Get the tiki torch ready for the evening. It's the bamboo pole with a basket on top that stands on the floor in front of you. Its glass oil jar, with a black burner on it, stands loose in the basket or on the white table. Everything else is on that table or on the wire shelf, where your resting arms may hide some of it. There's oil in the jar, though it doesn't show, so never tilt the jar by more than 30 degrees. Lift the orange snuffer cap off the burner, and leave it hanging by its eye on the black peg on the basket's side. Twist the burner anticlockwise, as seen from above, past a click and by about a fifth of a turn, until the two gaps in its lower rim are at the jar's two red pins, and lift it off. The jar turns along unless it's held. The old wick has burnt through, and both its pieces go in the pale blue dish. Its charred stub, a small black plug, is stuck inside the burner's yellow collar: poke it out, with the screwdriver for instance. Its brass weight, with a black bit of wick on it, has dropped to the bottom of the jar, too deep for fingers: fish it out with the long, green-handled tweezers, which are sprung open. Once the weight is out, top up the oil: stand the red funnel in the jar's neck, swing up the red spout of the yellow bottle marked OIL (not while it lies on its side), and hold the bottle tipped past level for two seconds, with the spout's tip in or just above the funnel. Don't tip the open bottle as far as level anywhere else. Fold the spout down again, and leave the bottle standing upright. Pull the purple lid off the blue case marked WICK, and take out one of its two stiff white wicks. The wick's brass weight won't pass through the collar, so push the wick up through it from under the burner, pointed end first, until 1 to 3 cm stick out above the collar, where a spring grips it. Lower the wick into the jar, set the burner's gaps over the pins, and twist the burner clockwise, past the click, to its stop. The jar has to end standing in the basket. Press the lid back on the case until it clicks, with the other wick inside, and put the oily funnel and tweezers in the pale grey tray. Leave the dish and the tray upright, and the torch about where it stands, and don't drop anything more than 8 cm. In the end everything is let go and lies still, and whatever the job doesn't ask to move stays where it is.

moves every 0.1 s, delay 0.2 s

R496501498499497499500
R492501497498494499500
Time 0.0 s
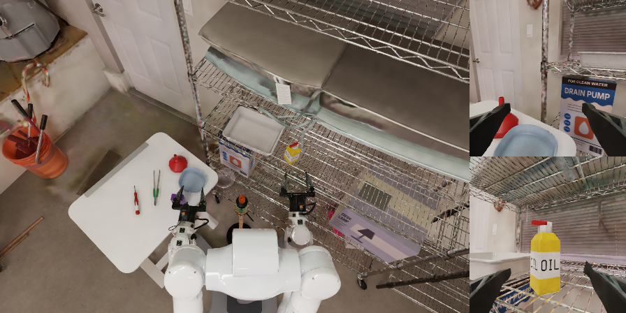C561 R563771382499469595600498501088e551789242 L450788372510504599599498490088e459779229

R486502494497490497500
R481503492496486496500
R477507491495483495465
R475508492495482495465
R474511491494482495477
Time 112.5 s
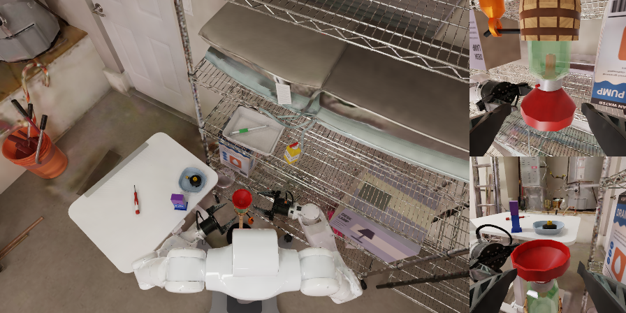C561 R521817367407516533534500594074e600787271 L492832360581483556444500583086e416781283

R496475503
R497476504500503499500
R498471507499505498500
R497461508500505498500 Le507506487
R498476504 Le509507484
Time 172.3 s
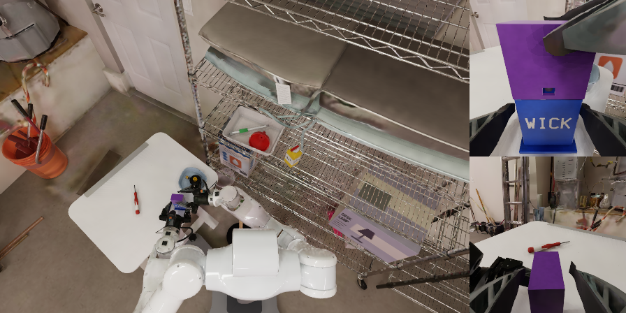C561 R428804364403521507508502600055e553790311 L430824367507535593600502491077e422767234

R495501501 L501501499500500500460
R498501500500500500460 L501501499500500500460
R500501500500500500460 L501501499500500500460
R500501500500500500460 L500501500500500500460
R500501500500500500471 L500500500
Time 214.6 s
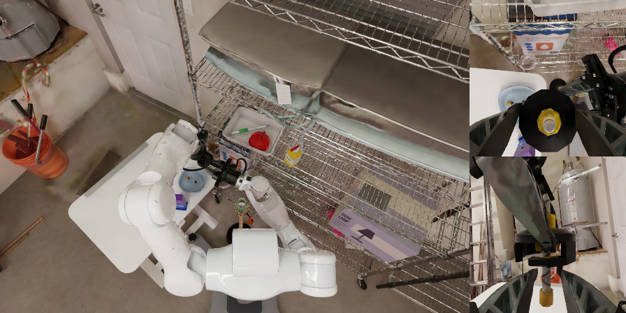C561 R461766390409483538536514592029e565794303 L465758392520596520582495443060e445662308

R500503500
R500502500
hold
hold
R508502497
R516504494
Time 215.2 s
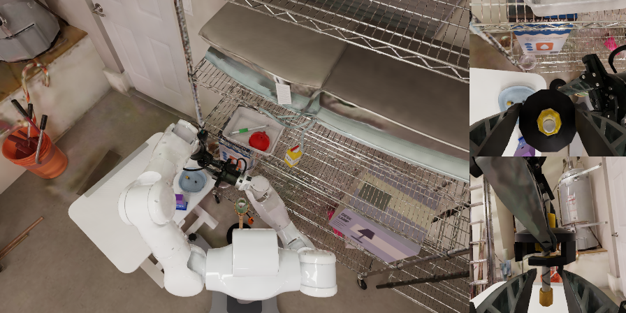C561 R461766390409484538536514592030e566794302 L465758392520596520582495443060e445662308

R524510490
R528514488500499500500
R524514490
R522517492501499498540 L503504499500501500490
R521522491501498497540 L507508497500503500490e505499502
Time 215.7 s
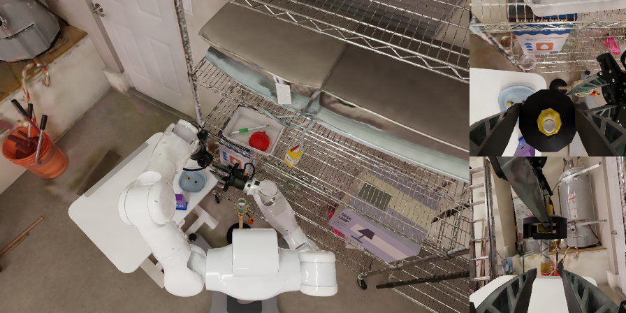C561 R471771386409485538536514592030e573795297 L465758392520596520582495443060e445662308

R523527492500499497540 L509511495500504500490e505500502
R514517494500499499526 L506507496
R514520495500499498514 L509512495500504500490
R517524494501498497500 L516519493501507499490
R521533493500499496500 L519524490500509500490
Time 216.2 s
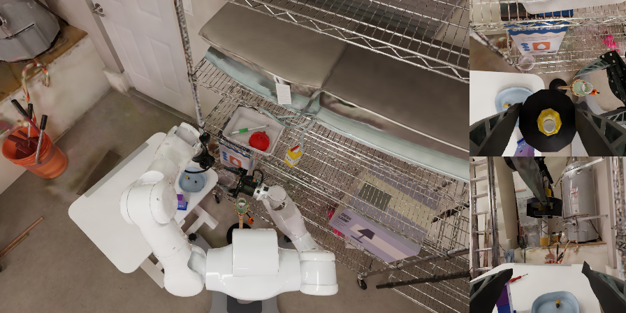C561 R480780382407488536534511593084e580794292 L467761391521596520580495441060e446662308

R514521496 L513516492500506500490
R514522495500499498500 L514518492500507500490
R517525493501498498500 L519523491501509500490
R522533493499498496500 L522529488501511500490
R514522496499499497500 L515519491500507500490e495506509
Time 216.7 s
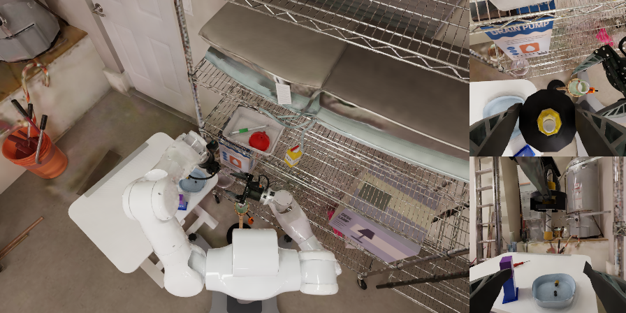C561 R488792378406492532532508594087e586793288 L475771388524595519572496430060e446664311

R514521496500499498500e503500494 L515519490500507500490e495507510
R517526493501498498500 L519522491501509499490
R521533493500499496500 L522528487500511499490
R515522496 L515519491500507500490
R515521495500499498500 L515519490500507500490
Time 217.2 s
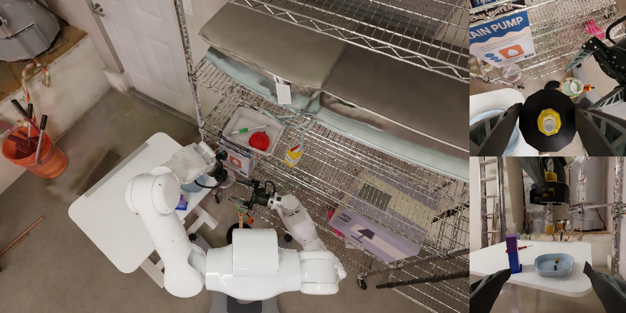C561 R495804375405496529529506595087e589792285 L483781384527595518562497421060e446667316

R518525493501498498500 L519523491501509499490
R522533493500498496500 L522529487500511499490
R514522496 L515519490500507500490
R514522496500499497500 L515518490501507500490e500510512
R517526494501499497500 L519523490502509500490e501514515
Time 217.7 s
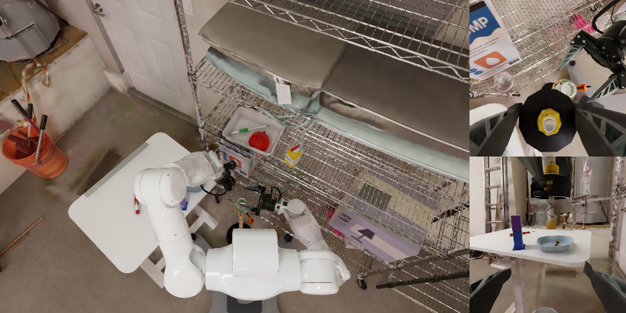C561 R505818371404501527527504596087e592791284 L492793379531594514548497413060e449672324

R521533493500499496500 L522528486500510499490
R514522495 L515518490500507499490
R512519496500499498500 L513515493501506500490
R512518496501498498500 L514516493501507500490
R513520496 L514517491500507500490
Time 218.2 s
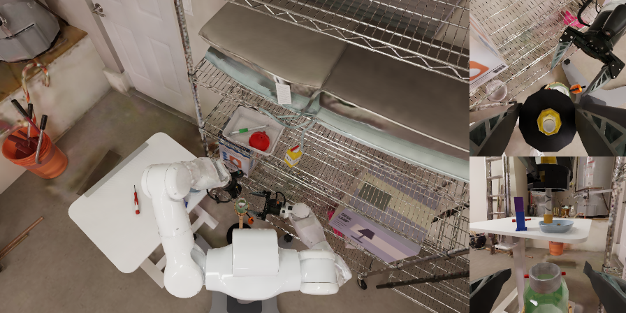C561 R512829368403505525525502597087e593790284 L500803375533593513537499407060e451677330

R511516498500499498500 L511513494500505499490
R508513498 L509510495501504499490
R505507499 L506507497
R503507498 L506506496500503500490
R503506499500500499500 L506506496500503500490
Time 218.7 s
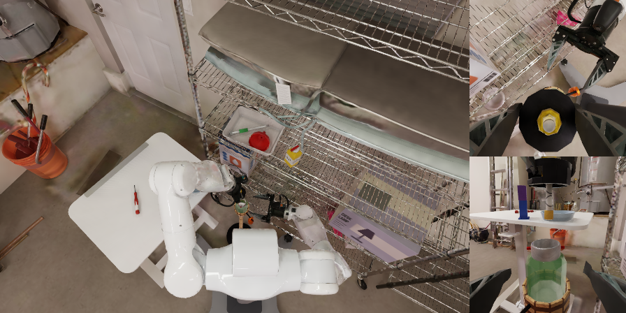C561 R517837367403508523523500597087e593790286 L504809372535593511529500404060e454681334

R503506499 L506505496
R504506499 L506505497500503500490
R505507499500499499500 L506505496500503500490
R504506499 L505505496
R501502500 L504503497e497504503
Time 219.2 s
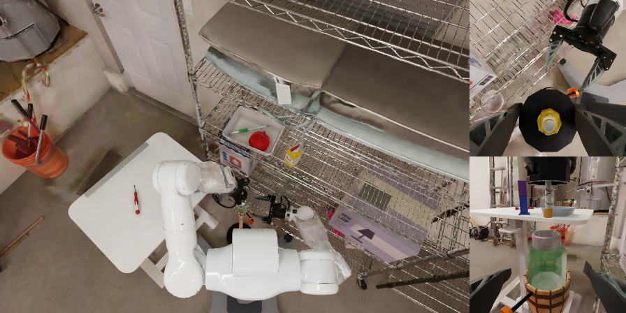C561 R519840366403510523523500597087e593790286 L506812371535593510526501403060e455683335

L503502498e496503502
L502500499
hold
hold
hold
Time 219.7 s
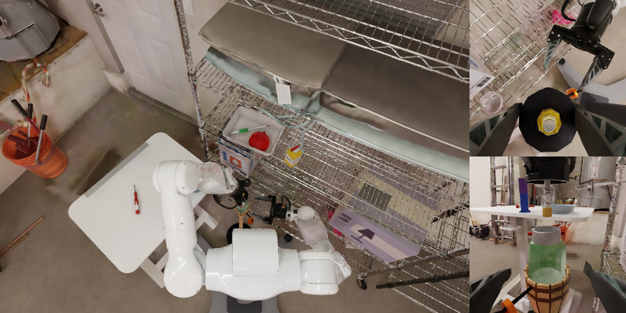C561 R520841366403510522522500597087e593790287 L507813371535593510525501403060e455684336

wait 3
R496501501
R492501502
R485501504
R480501505
R477501505 L500504499
R476502506 L499508500
R478503506 L499516500
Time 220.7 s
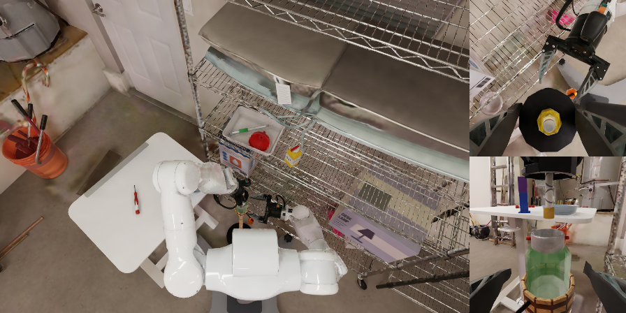C561 R514841367403510522522500598087e590791288 L508813371535593510525501403060e455684336

R482502504 L498521501
R490502503 L498516500
R494501502 L499512502
R497502502 L500512502
R497501502 L499513500
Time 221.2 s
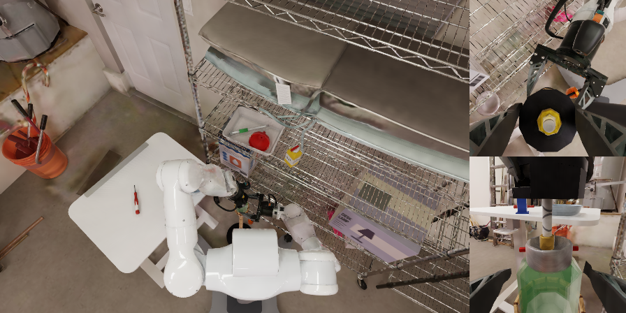C561 R504842369403510522522500598087e585793291 L507820370536593509525500403060e456689339

R497501502 L499510501
R498501502 L499508502e497509504
L499505501e496506503
R500501501500500500460 L500505501
R500500500500500500460 L500506501
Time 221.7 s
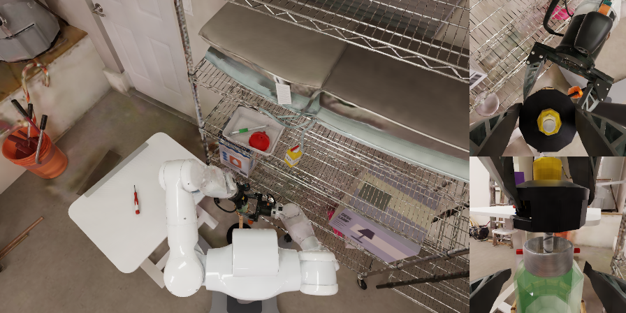C561 R502842370403510522522500598087e584793291 L507825370535593509524501403060e456693342

R500500500500500500460 L500508501
R500500500500500500460 L500505501
R500500500500500500460 L499502501
R500500500500500500460
hold
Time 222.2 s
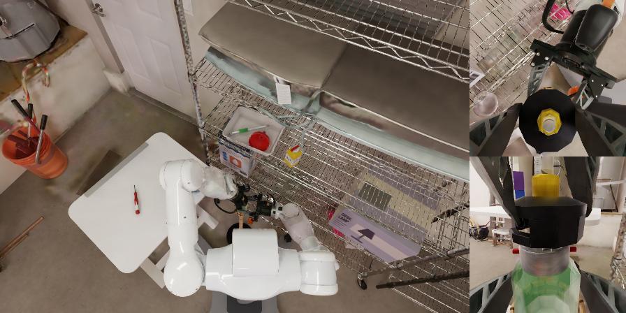C561 R502843370403510522522500598062e584793292 L508827370536593509525500403060e456696343

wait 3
L500500500501501497490
L500500500501501494490
L497501497502499490490
L497500496503499487490
L495501494503500486490
L496500495503500486490
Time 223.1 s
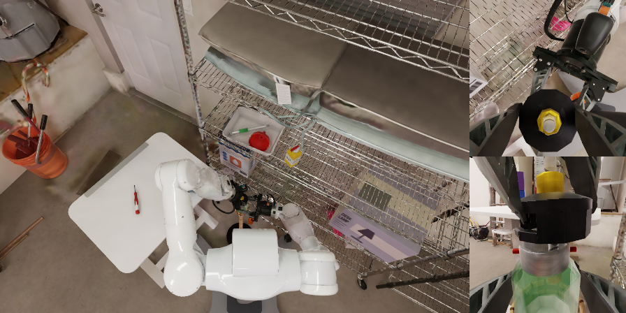C561 R502843370403510522522500598062e584793292 L508827371546588513524502403060e451698343

L496501496502499489490
L498501497501499492490
L499501498500500496490
L499502500
L500504500
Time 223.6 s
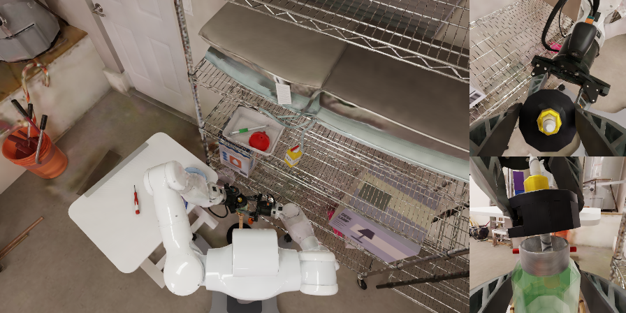C561 R502843370403510522522500598062e584793292 L507827369562577516524501403060e442703343

L501505499
L502505499500500501490
L503505500500500502490
L505504500498500504490
L505503501498499506490
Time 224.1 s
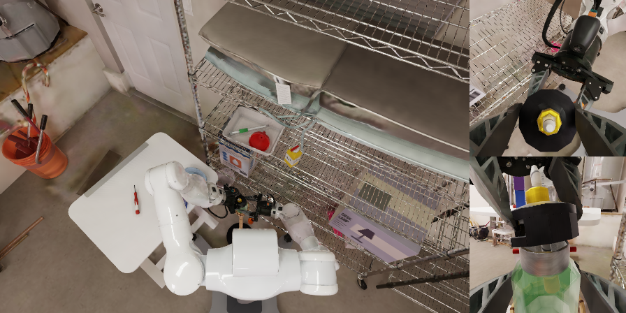C561 R502843370403510522522500598062e584793292 L506829370562577516524501403060e442704343

L505501501498500508490
L504500501498500509490
L504500501497501508490
L503500501497501508490
L503501501498500508490
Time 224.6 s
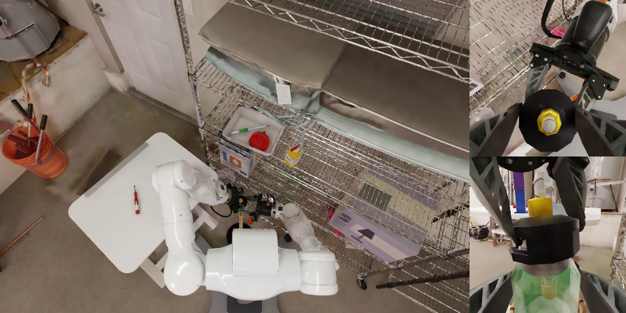C561 R502843370403510522522500598062e584793292 L507831370550586513524501403060e449702344

L503502500499500507490
L502502500499500504490
L501501500499500502490
hold
hold
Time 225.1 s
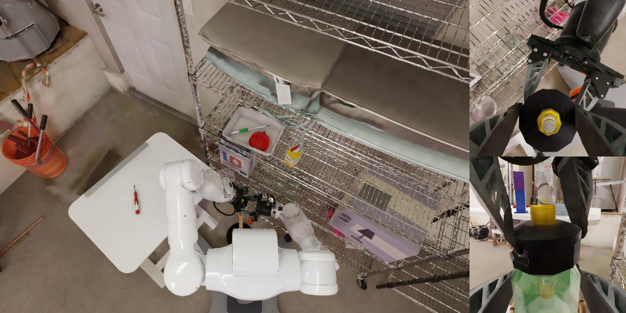C561 R502843370403510522522500598062e584793292 L507832370540591511524501403060e455700345

L502499500
L502499499
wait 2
L501502500
L501504500
L501505500
L501505500
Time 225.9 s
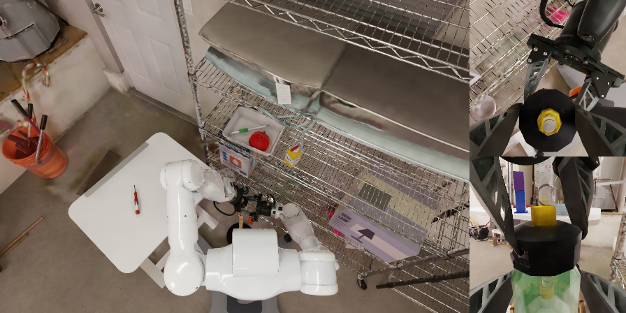C561 R502843370403510522522500598062e584793292 L508833370539591510524501403060e455701345

L501503500500503500490
L501501499500506500490
L500501499500511500490
L500501499500515500490
L500501499500518500490
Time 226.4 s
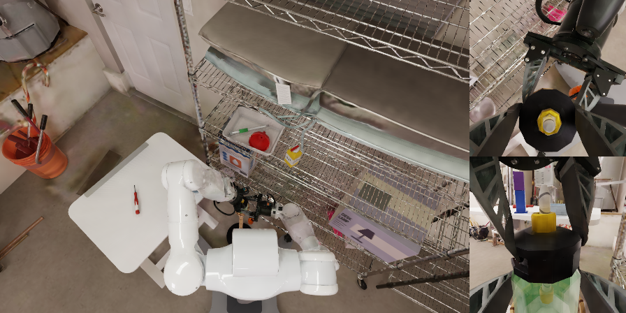C561 R502843370403510522522500598062e584793292 L508834370539592508518500402060e456702345

L500501500500519500490
L500501500500519500490
L500501500500519500490
L500501500500519500490
L500501500500519500490
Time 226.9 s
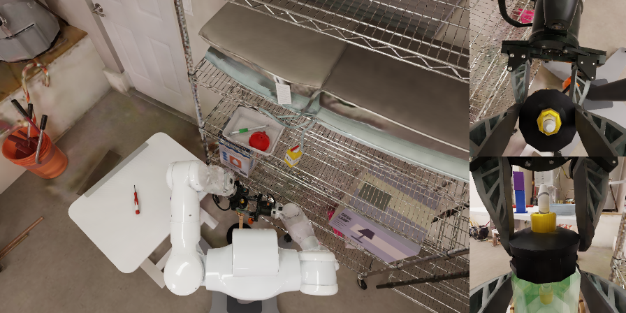C561 R502843370403510522522500598062e584793292 L508834369540592494485500401060e460703346

L500501500500519500490
L500501500500519500490
L500501500500519500490
L500501500500519500490
L500501500500518500490
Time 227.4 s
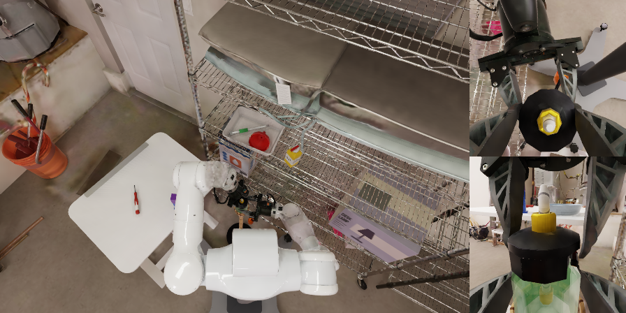C561 R502843370403510522522500598062e584793292 L507834369536592482455500411060e464705346

L500501500500518500490
L500501500500519500490
L500501500500519500490
L500501500500518500490
L501501501500517500490
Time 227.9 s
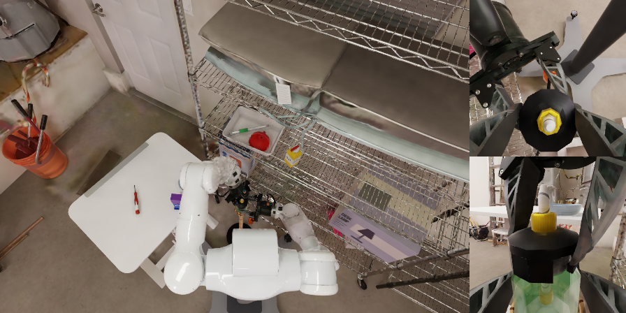C561 R502843370403510522522500598062e584793292 L507834368526592470425499434060e469709347

L500501500500513500490
L499501499500509500490
L499501500501505500522
L498501500501502501521
L499501500500500501518
